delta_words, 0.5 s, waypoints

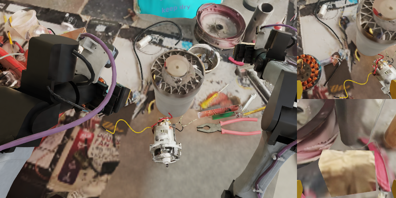R 375 723 557, 8 62 78, 99 0 -10, 86. L -104 465 276, 36 70 61, 86 0 -51, 84. Camera 784, -1 90 44, 100 2 0

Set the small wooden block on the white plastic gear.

R right 4 down 32 away 29 tipnear 2 open 1 L right 0
